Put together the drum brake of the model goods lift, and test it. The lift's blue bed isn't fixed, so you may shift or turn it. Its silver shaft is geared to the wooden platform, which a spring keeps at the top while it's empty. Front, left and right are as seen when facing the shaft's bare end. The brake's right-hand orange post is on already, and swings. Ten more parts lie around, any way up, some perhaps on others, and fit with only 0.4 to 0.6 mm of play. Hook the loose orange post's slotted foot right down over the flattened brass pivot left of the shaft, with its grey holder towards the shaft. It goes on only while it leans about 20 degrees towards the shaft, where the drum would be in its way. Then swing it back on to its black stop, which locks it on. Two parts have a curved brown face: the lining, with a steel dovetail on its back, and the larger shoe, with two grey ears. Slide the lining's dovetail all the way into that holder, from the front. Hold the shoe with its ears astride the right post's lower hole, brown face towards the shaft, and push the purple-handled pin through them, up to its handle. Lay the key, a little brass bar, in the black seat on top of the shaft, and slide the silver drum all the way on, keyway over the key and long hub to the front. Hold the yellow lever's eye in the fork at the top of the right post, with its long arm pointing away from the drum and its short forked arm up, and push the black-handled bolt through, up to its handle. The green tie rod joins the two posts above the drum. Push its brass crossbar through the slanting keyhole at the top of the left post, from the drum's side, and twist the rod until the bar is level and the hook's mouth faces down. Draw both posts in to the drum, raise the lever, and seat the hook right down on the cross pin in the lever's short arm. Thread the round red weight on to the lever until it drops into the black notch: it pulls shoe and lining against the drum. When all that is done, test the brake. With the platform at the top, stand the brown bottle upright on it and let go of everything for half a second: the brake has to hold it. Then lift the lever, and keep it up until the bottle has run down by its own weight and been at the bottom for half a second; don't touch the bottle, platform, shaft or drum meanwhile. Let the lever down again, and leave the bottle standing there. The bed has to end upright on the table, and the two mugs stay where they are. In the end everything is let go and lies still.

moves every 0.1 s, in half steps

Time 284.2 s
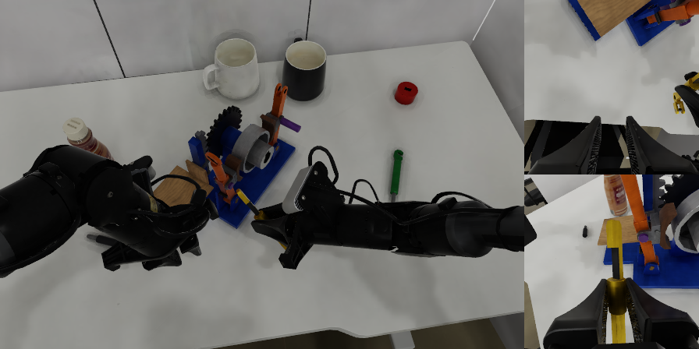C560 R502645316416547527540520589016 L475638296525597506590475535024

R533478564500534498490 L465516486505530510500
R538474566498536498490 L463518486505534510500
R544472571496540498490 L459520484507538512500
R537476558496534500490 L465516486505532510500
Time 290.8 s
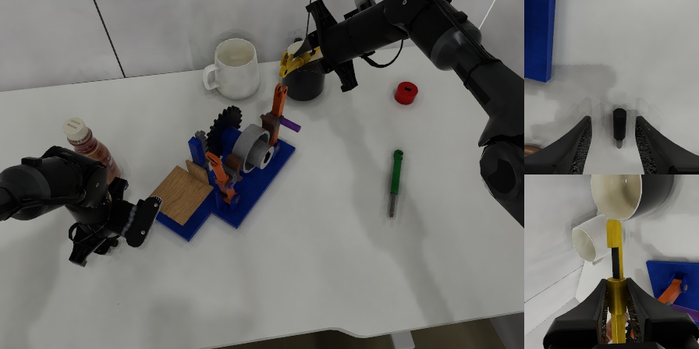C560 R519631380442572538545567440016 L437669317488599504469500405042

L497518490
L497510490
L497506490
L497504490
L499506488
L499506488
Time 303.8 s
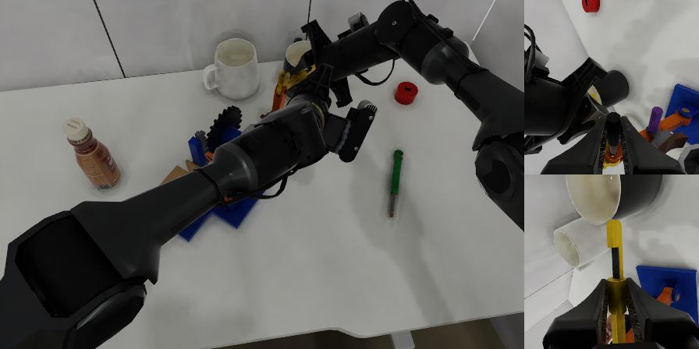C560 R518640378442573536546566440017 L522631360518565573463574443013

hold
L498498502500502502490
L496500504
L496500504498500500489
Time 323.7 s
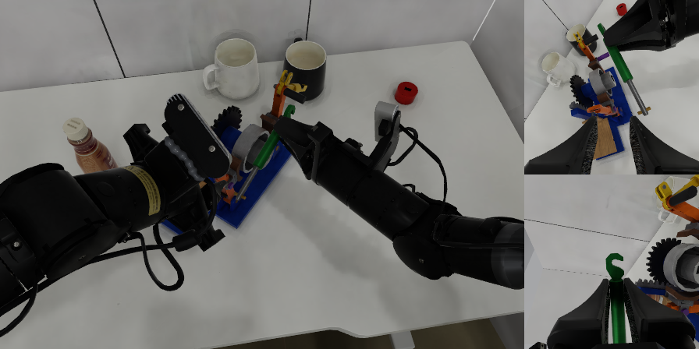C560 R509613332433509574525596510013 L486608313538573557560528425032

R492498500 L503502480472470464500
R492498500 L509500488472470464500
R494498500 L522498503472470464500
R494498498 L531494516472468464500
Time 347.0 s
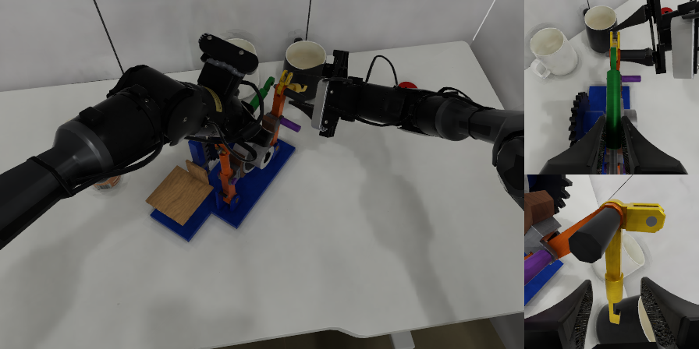C560 R517641379422535551511426567047 L495625346533578553583501445014

R494502500
R492502500
R494500500
R496500500
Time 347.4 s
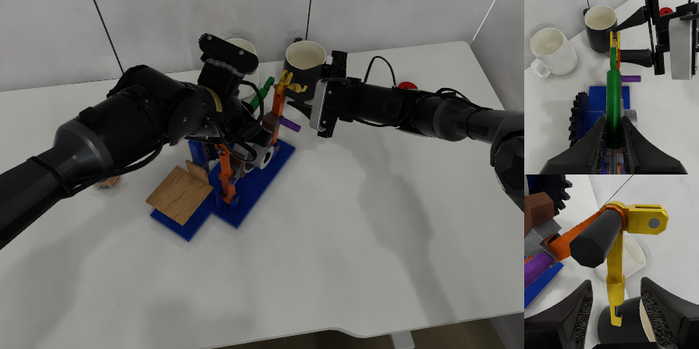C560 R516641379421535551511427567047 L495625346533578553583501445014

hold
hold
hold
R500500500500500498460
R500500500500500498460
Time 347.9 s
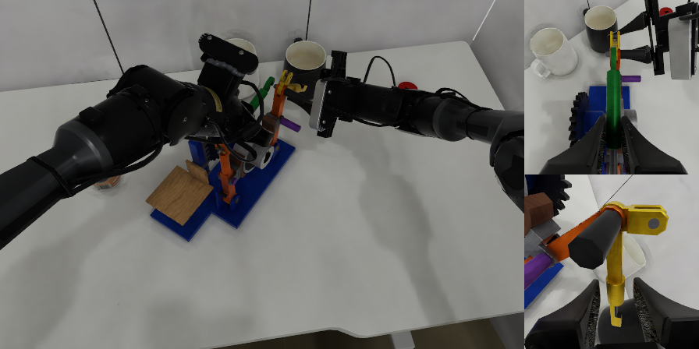C560 R516641379421535551511427567032 L495625346533578553583501445014

R500500500500500500468
R500500498500500500485
R500498498500500500485
R500500498500500500485
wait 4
R502492500510502493490
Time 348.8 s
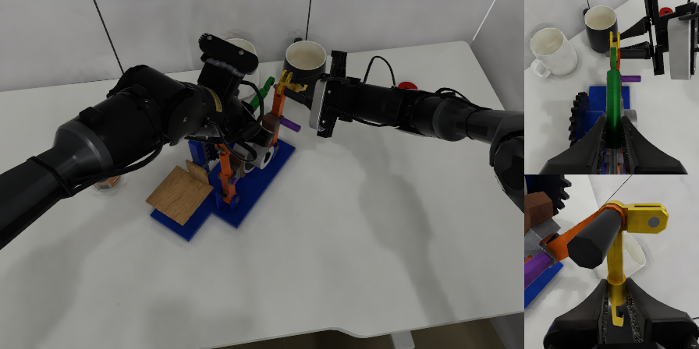C560 R516641379422535551511427567016 L495625346533578553583501445014

R504486502521502485490
R506480502531502478490
R504476502533502476490
R504474502535502476490
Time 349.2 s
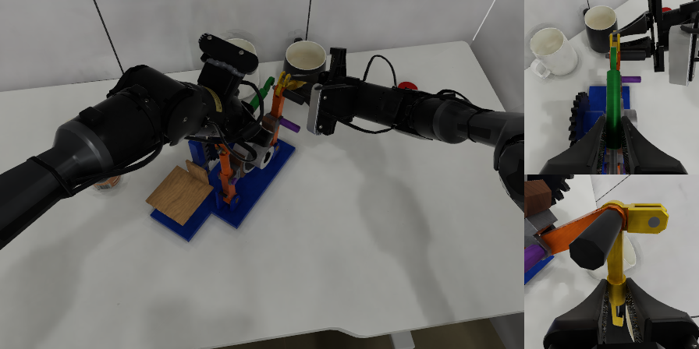C560 R517638379426535558504417555016 L495625346533578553583501445014

R504474502535502476490
R502474500535502476490
R502474498535502476490
R500472498535500476490
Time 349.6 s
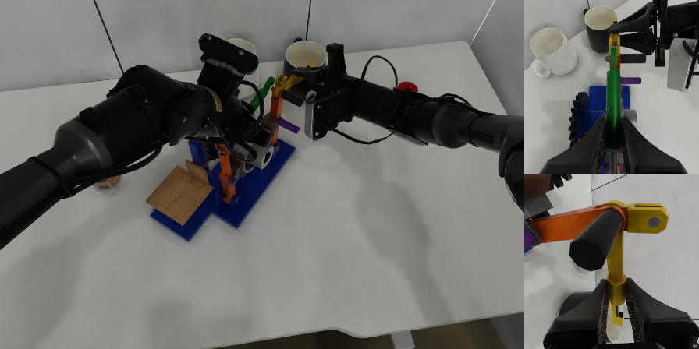C560 R517634379431533565493408539016 L495625346533578553583501445014

R500472498535500478490
R498472496535500478490
R498472494535502478490
R496472492535500476490
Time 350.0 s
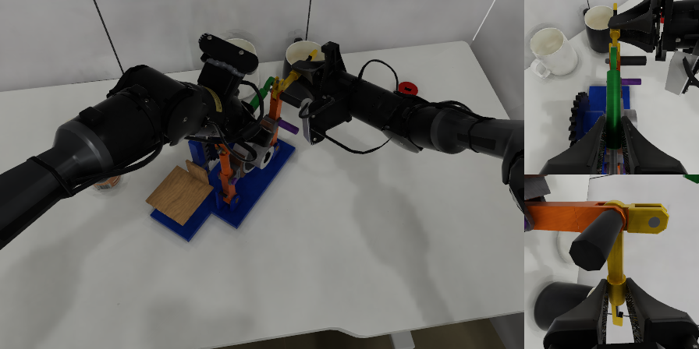C560 R517631379434529570483404523016 L495625346533578553583501445014

R495470490535500476490
R493470490535500476490
R493470488535500478490
R493472488537500478490
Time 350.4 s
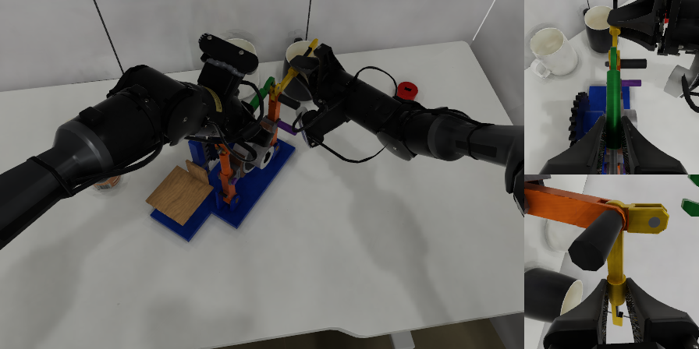C560 R516626377439524575468405504016 L495625346533578553583501445014

R491470485537498478490
R491470485537498478490
R491470485537500476490
R493478488527500483490
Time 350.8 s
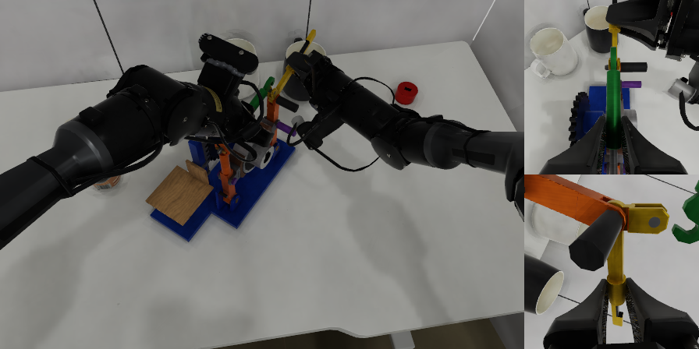C560 R514623375441517579457411487016 L495625346533578553583501445014

R496486492515500491490
R498492496506498498490
R498494496
R498494496
R498494496
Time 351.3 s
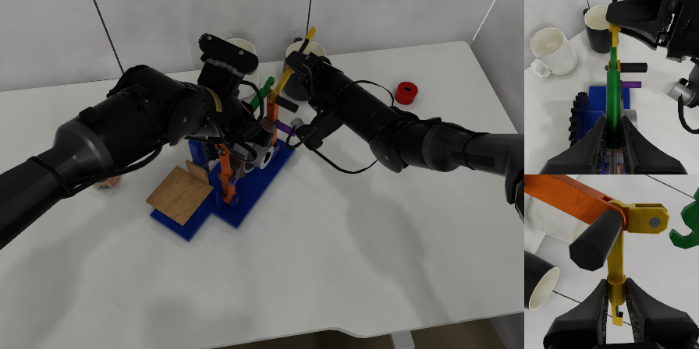C560 R514622375441515580455412484016 L495625346533578553583501445014

R498496498
R498494498
R498496498
R500496500
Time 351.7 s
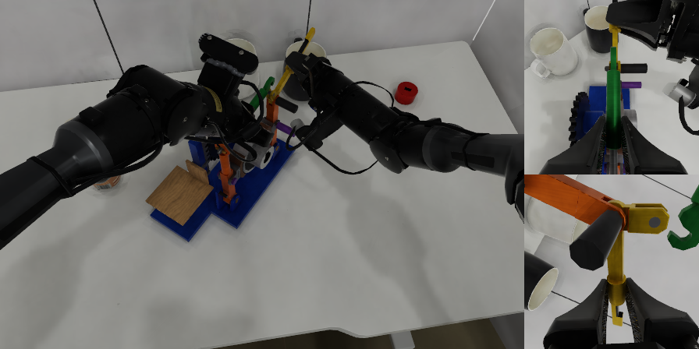C560 R514622374441515579455412483016 L495625346533578553583501445014

R500496500
hold
hold
hold
L500502500496500502490
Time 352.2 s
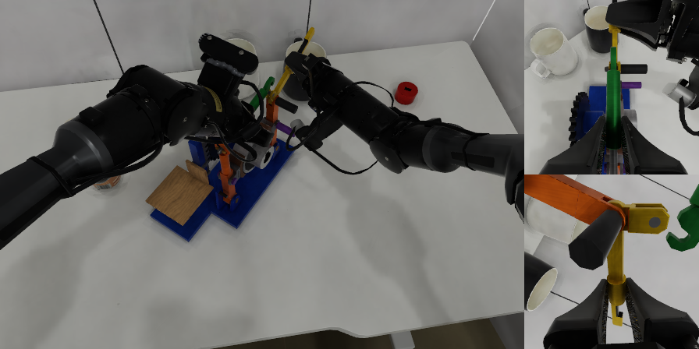C560 R514622374441515579455412482016 L495625346533578553583501445014

L500506500492502504490
L500506500494502504490
L500508502
L498506502
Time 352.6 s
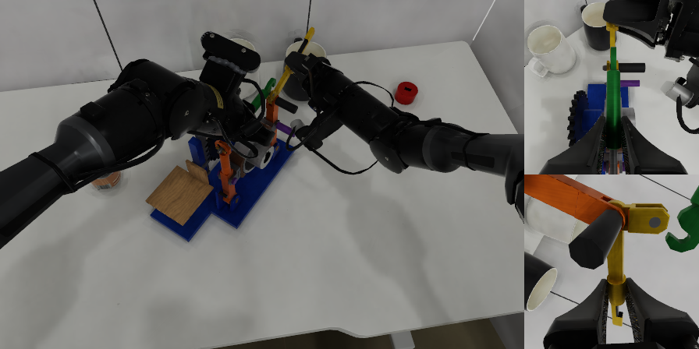C560 R514622374441515579455412482016 L495625345533580550583501444014

L498506504
L498506504
L498506502
L498506502
L498506502
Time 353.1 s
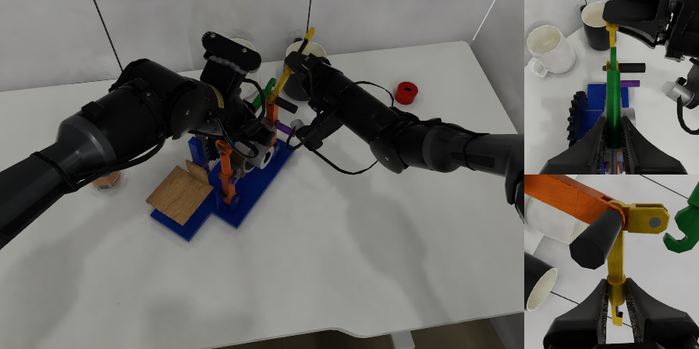C560 R514622374441515579455412482016 L495625345533580550583501444014

L498504502
hold
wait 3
L498502500498500502490
L500504500496500502490
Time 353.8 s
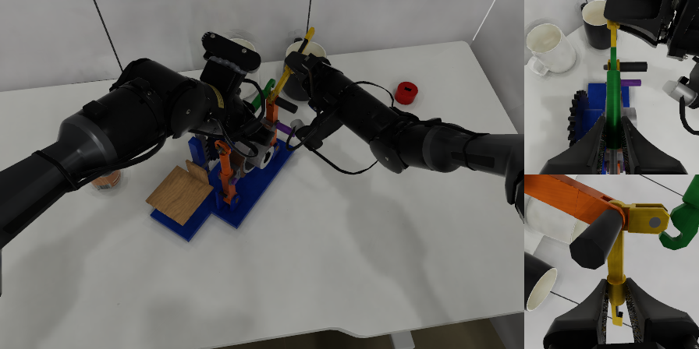C560 R514622374441515579455412482016 L495625346532581550583501444014

L500504500494500504490
L500506500494500504490
L498504498
L498504498
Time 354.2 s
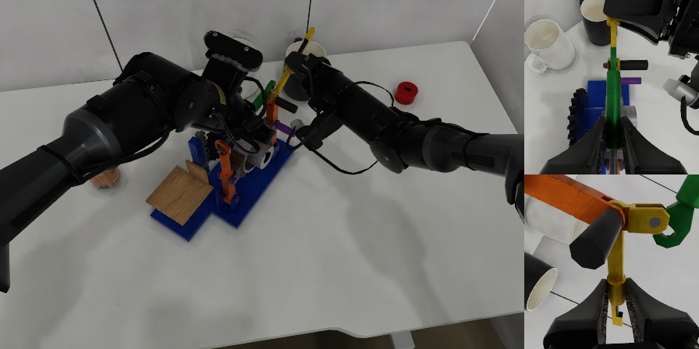C560 R514622374441515579455412482016 L495626346531582548583501444014

hold
hold
hold
L498504498496500504490
L498508496494500504490
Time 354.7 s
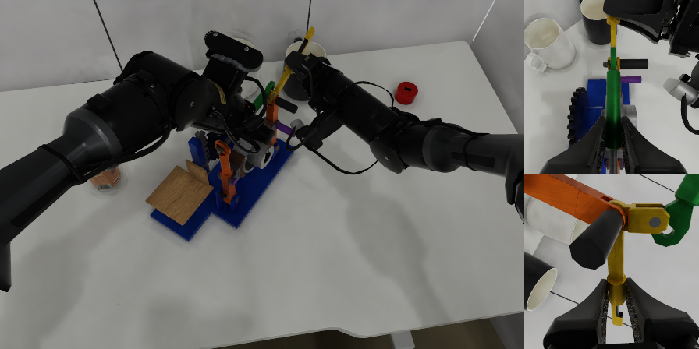C560 R514622374441515579455412482016 L495626346531583547583501444014

L498506496494500504490
L500504498
hold
hold
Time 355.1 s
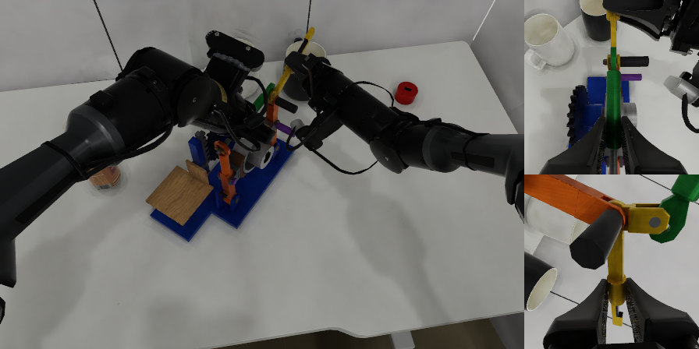C560 R514622374441515579455412482016 L495626345530584545583501444014

hold
hold
L500504498498500502490
L498506498496500504490
L498508496494500506490
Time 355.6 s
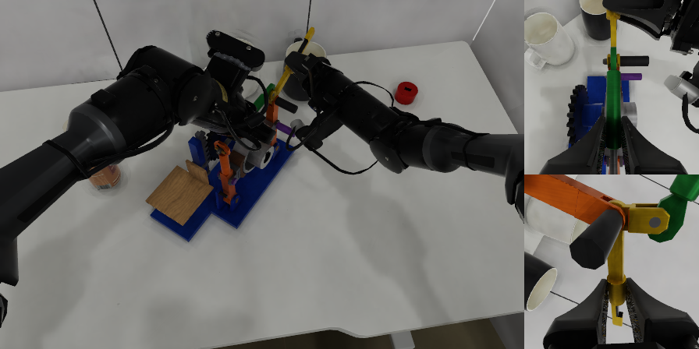C560 R514622374441515579455412482016 L495626345529585544583501444014

L498508494492500506490
L498506496494500506490
L498506496
L498504498
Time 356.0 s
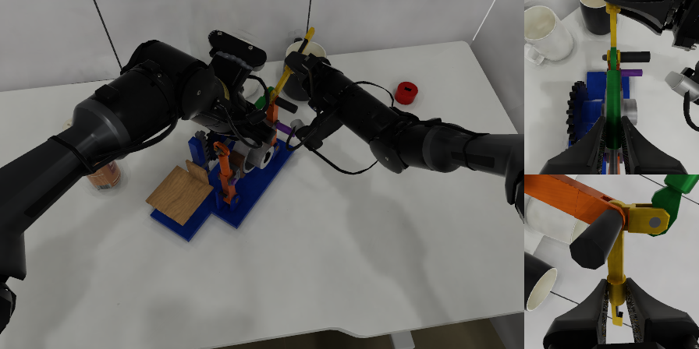C560 R514622374441515579455412482016 L494627345527587542583501444014

hold
hold
hold
L500502498500500500517
